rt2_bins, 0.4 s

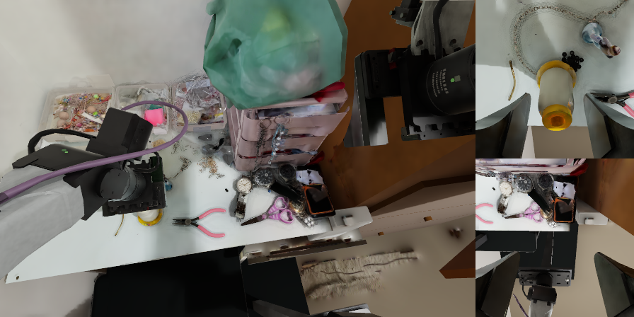R 272 -273 306, 46 1 -89, 1 -100 -1, 87. L 301 108 58, 32 1 -95, 1 -100 0, 60. Camera 122 -27 564, 46 -14 -88, -16 -98 8

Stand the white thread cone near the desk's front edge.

0 128 128 128 128 128 128 0 127 129 128 128 128 128 75
